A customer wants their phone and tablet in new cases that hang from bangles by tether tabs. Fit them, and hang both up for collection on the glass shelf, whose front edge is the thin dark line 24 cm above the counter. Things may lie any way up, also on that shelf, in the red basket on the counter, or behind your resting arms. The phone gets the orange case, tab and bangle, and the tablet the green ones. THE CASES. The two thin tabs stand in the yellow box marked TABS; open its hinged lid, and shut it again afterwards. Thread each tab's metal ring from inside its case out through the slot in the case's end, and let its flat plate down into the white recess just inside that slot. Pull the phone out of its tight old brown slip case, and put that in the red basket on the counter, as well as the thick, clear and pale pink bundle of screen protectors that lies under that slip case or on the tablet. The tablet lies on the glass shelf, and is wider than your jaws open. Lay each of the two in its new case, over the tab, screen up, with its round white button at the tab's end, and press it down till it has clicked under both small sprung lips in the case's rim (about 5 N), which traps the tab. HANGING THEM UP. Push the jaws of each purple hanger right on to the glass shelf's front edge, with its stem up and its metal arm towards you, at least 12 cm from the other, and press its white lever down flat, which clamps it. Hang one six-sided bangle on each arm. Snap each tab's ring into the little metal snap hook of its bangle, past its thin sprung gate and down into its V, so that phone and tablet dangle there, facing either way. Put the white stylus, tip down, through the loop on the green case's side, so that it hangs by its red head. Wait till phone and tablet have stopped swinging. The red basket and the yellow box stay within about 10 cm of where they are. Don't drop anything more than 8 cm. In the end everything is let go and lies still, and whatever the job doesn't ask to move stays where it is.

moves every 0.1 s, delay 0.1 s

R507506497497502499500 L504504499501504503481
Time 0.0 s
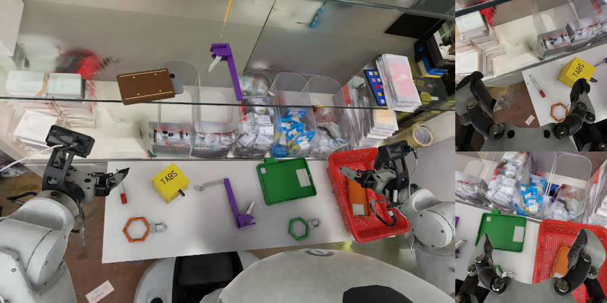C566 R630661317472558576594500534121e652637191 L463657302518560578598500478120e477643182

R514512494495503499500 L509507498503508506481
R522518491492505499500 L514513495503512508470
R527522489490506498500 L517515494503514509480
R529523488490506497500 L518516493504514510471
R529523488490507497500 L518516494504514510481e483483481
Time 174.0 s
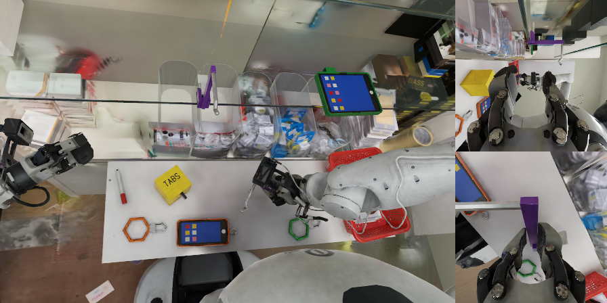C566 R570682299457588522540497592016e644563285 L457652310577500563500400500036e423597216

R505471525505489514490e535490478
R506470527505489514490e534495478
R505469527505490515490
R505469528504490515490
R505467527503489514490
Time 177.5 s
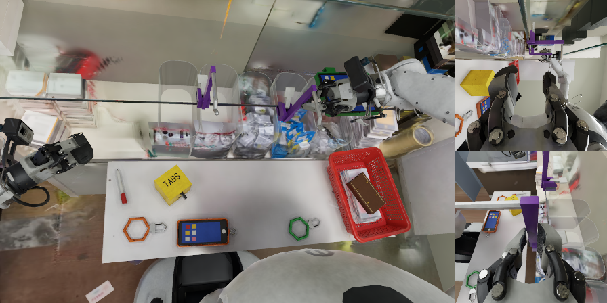C566 R575632339407534488488502599016e649566284 L457652310577500563500400500036e423597216

R500501506
R499500507
R499500504e487497505
R499500504e485496506
R499500506
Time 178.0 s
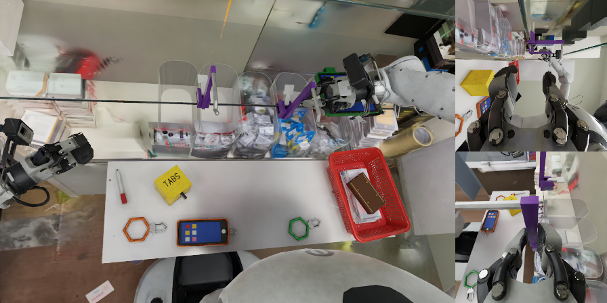C566 R575633342407534488488502599016e645565286 L457652310577500563500400500036e423597216

R500500507
R500500504
R499500504e489500504
R498500505e486500505
R498500507
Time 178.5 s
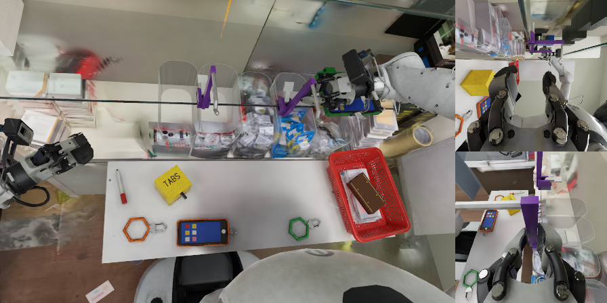C566 R575633344407535488488502599016e641565288 L457652310577500563500400500036e423597216

R499500505
R499500505
R499500506
R499500505
R498500505
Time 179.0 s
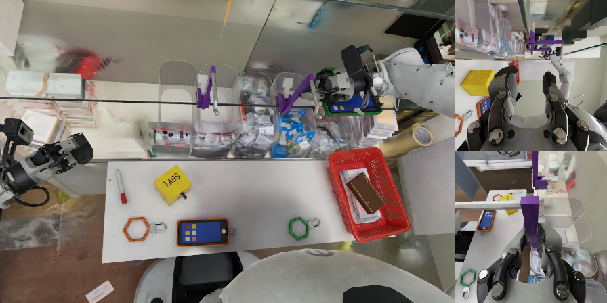C566 R575633347407535489489502599016e638566289 L457652310577500563500400500036e423597216

R498500506
R498500505
R498500505
R500500500
R500500500
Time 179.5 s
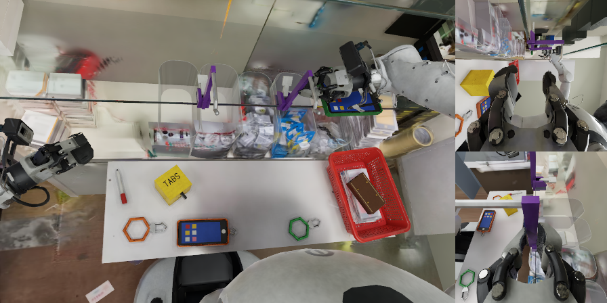C566 R574632349407535488488502599016e637567290 L457652310577500563500400500036e423597216

hold
hold
hold
R500500501499500500518
R500500501499500500518
R498500500500500501540
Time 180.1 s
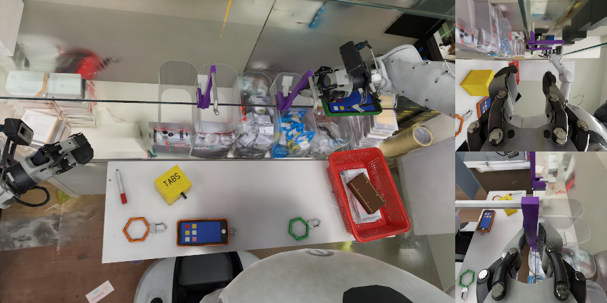C566 R574632349407534488488502599030e637567290 L457652310577500563500400500036e423597216

R497503498500500501529
R493503497499500503540
R490503497499500504528
R488504497499500505533
R488504496499500506520
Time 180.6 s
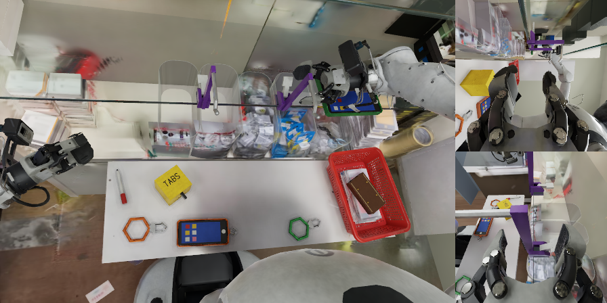C566 R570631349405529490489501599089e636569291 L457652310577500563500400500036e423597216

R491508497500500504511
R493511499500500503500
R496515501
R498517502e501519503
R499518504e501520503
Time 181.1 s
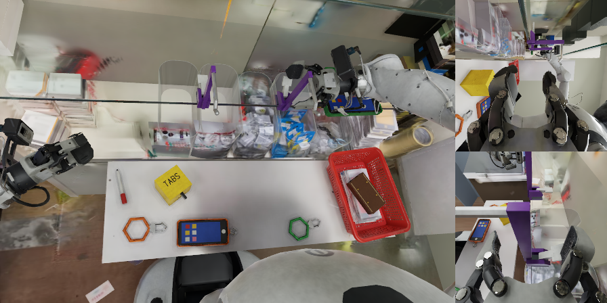C566 R567636350404524490489499599100e635574292 L457652310577500563500400500036e423597216

R499516504
R500514502
R501513499
R501513498
R501514498
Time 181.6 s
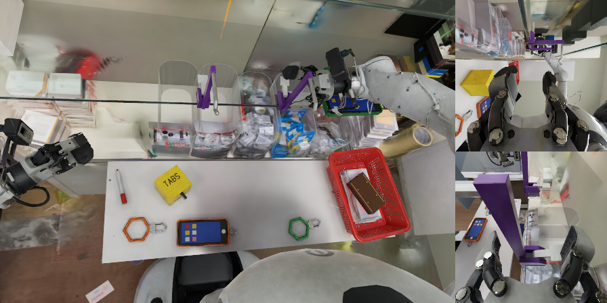C566 R567640352403523491490499599100e634580293 L457652310577500563500400500036e423597216

R500513498
R500512498
R500511497
R500510497
R500508497e504507499
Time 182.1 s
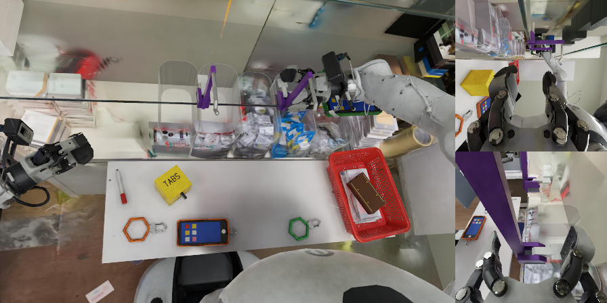C566 R567643353403523491490499599100e633583294 L457652310577500563500400500036e423597216

R500508497e505507499
R501507497
R502508497
R502508497
R502507496
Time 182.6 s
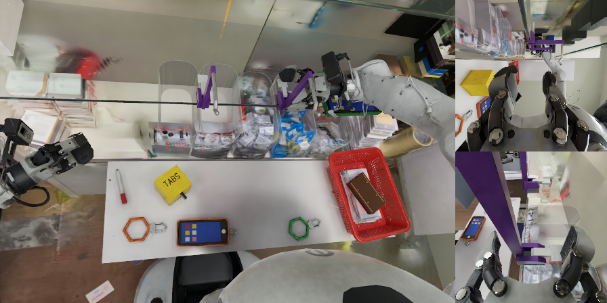C566 R567643353403523490490499599100e634584293 L457652310577500563500400500036e423597216

R501507496
R501507496
R501507496
R501507496
R502507496
R502507496
R501507496
R501507496
R502507496
R502507496
R501507496
R501507496
R501507496
R502507496
R502507496
R502499497
R502491497
R510484499
R517478502
R527483501501500499500
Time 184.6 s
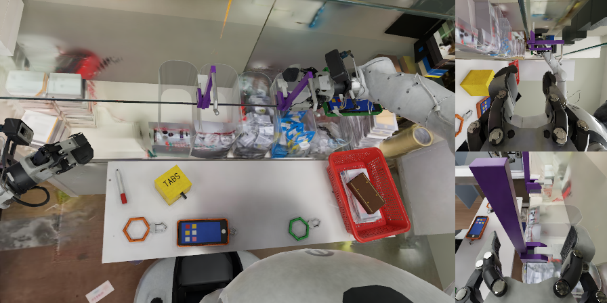C566 R570638352404525489489500599100e637581292 L457652310577500563500400500036e423597216

R533489497502500498500
R523495498
R516501487504499498493
R514507474506497495493
R515507474505498495500
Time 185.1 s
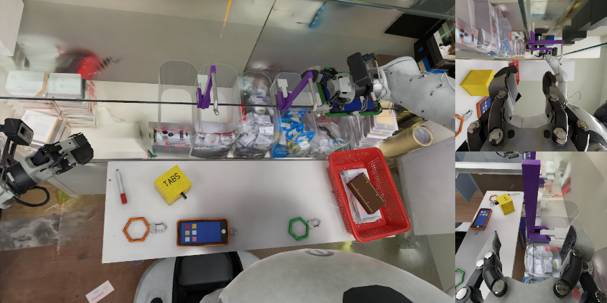C566 R581638346406531489487495599095e645574288 L457652310577500563500400500036e423597216

R511506474506498495500e523481484
R511511470507498493500e523481482
R510511467507497493500
R506505478504498496500
R507507480503498494500
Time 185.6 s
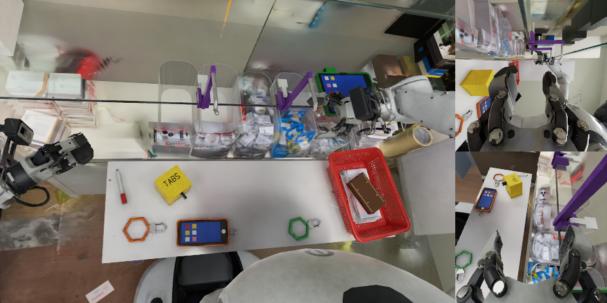C566 R586644333410543489482487597094e654565280 L457652310577500563500400500036e423597216

R511514476505498491500
R513516471505498490500
R513517471505498489500
R513517472504498488500
R513517474504498489500
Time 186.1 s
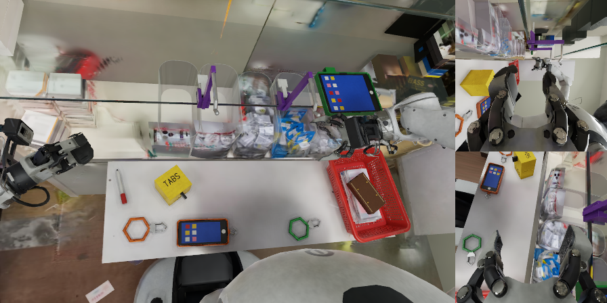C566 R592653319421561491476483596094e659558273 L457652310577500563500400500036e423597216

R513519476503498489500
R514522476503499488500
R513521478503499488500e507496491
R512522477501499489500e506498493
R511523478501499489500
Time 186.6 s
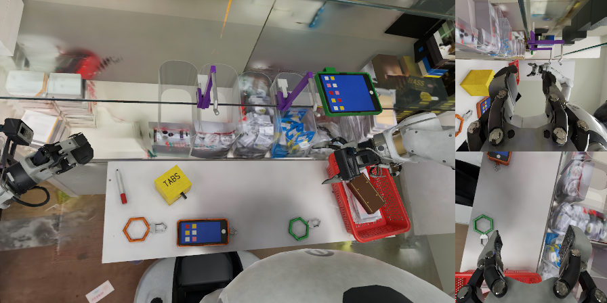C566 R599665308437577493470485594094e661554269 L457652310577500563500400500036e423597216

R511523478501499490500
R508523476500500492500
R507525475499500494500
R506527472498499495500
R504517481498499496500
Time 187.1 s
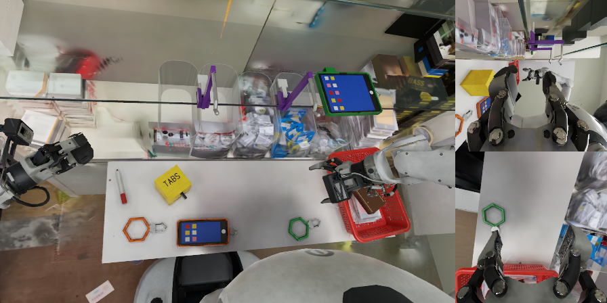C566 R603677297449586493468488594094e661556269 L457652310577500563500400500036e423597216

R503517481497500497500
R503523478498500497500e505515504
R504528471497500497500e506520505
R501518480
R501518481498500499500
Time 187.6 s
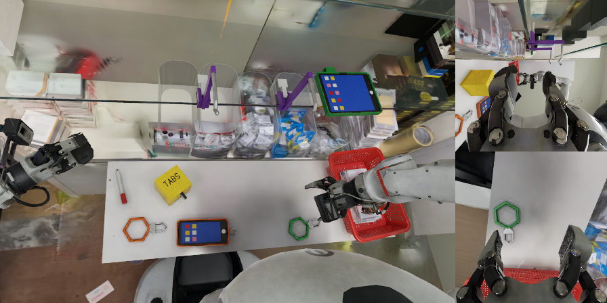C566 R605688287454588490468494594094e662561272 L457652310577500563500400500036e423597216

R502521480498500498500
R502522476497500498500
R501518481498500498500
R500510487
R500508490498499499500
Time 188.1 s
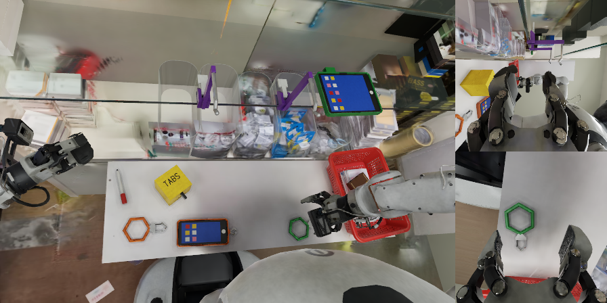C566 R606696279457589488468497595094e662567275 L457652310577500563500400500036e423597216

R500508491
R501509492
R501507494
R500506495499500499500
R500505496
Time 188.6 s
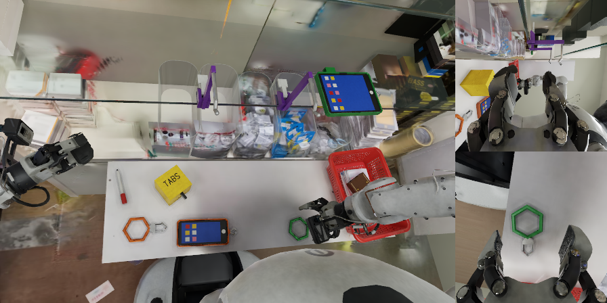C566 R606700275458590486467499595094e662570276 L457652310577500563500400500036e423597216

R500505496e503506499
R500505496e503506499
R500505496
R500503498
hold
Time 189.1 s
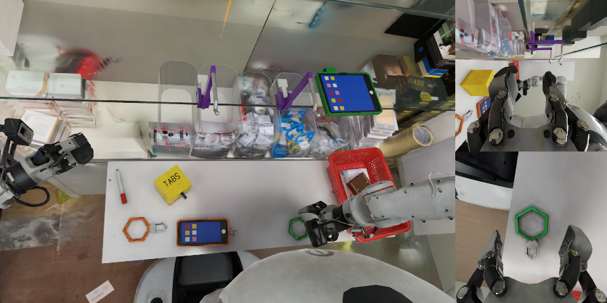C566 R607702273459590486467500594094e662572276 L457652310577500563500400500036e423597216

hold
hold
R499508501
R499514500
R500515498
R500512498499500499489
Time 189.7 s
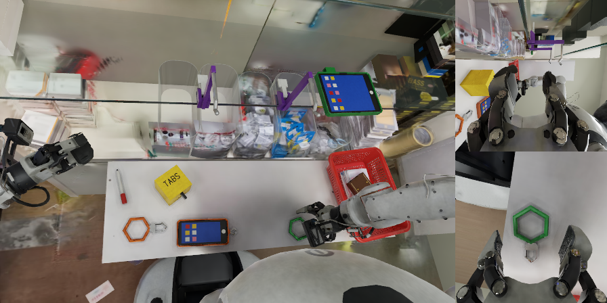C566 R607706274458590486467500595094e661575277 L457652310577500563500400500036e423597216

R500510499500500499489
R500508500500500500493
R500507499
R500505500
R499505500
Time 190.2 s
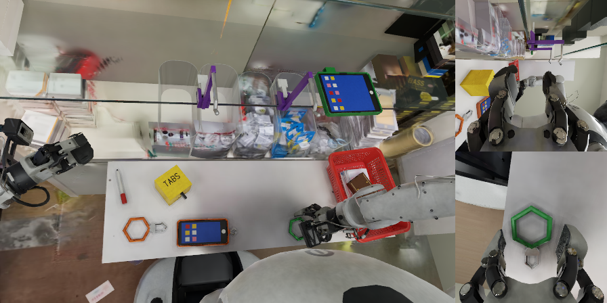C566 R607710273459590486468500595084e660579279 L457652310577500563500400500036e423597216

R499506500
R499506500
R500503499
hold
hold
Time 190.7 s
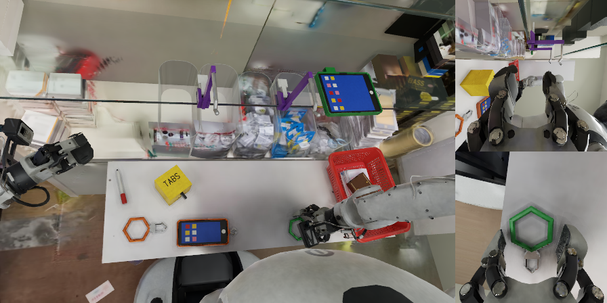C566 R607712274459590486468500595084e660581280 L457652310577500563500400500036e423597216

hold
R499500500500500500494
R499500500500500500494
R500500500500500500488
R500500500500500500488
R500500500500500500488
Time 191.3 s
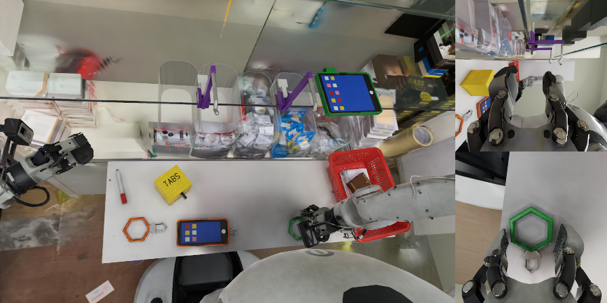C566 R607712274459590486468500595070e660581280 L457652310577500563500400500036e423597216

R500500500500500500488
R500500500500500500488
R500500500500500500488
R500500500500500500494
R500500500500500500494
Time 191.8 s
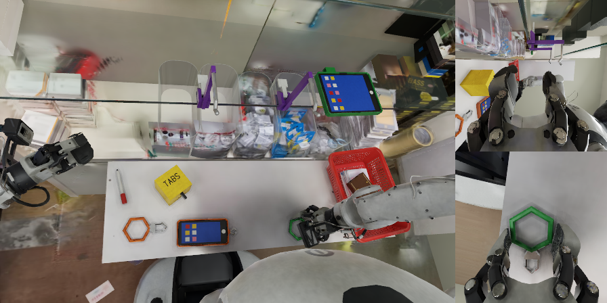C566 R607712274459590486468500595066e660580279 L457652310577500563500400500036e423597216

R500500500500500500494
R500500500500500500504
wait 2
R499490501500501501500
R498481502501501502500
R495469506502504507500
R492462509503506510500
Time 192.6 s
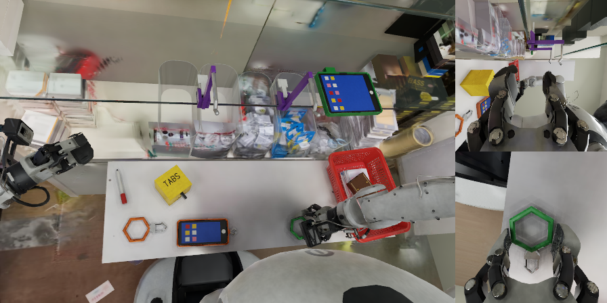C566 R605706274454588488470497595066e663577275 L457652310577500563500400500036e423597216

R491461514504509512500
R489461517505510515500e529487463
R489465518505510515500e527494464
R488467519505511515500
R488470519505511515500
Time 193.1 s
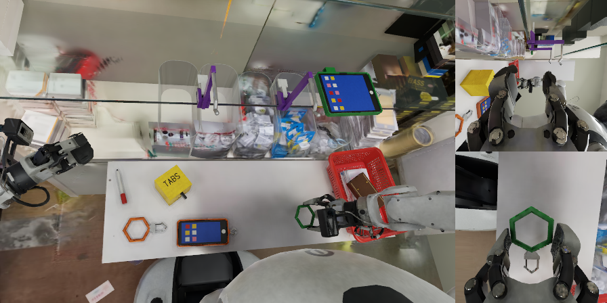C566 R600687282434575505489484598066e674571260 L457652310577500563500400500036e423597216

R489471519505510515500
R489472519505510515500
R489472520505510515500
R489472519504510515500
R489471519505510515500
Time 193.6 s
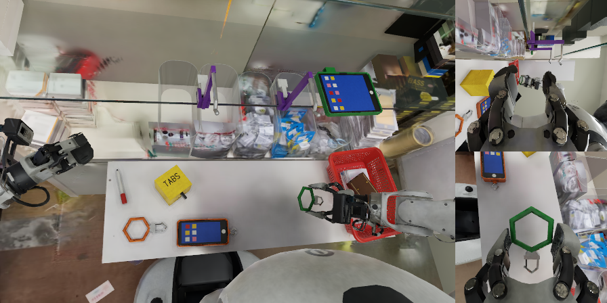C566 R595673292419553524512474596066e680573250 L457652310577500563500400500036e423597216

R489471518505510516500
R488472518504510516500
R489472518504511515500
R488470518505510515500e505516489
R488471514505510516500
